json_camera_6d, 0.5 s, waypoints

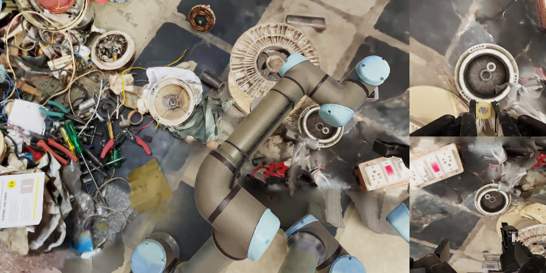R 505 16 871, 5 -25 97, -100 -6 4, 87. L 427 -98 1114, 2 22 97, -4 97 -22, 22. Camera 1280, -4 -23 -97
{"right": {"position": [0.505, 0.016, 0.871], "rotation": [-0.052, 0.966, 0.253, -0.997, -0.063, 0.037], "gripper": 0.087}, "left": {"position": [0.427, -0.098, 1.114], "rotation": [0.999, 0.037, -0.034, -0.043, 0.975, -0.220], "gripper": 0.022}}

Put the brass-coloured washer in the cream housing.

{"right": {"position": [0.505, 0.016, 0.871], "rotation": [-0.052, 0.966, 0.253, -0.997, -0.063, 0.037], "gripper": 0.088}, "left": {"position": [0.468, -0.059, 1.234], "rotation": [0.995, 0.076, 0.062, -0.064, 0.982, -0.176], "gripper": 0.008}}
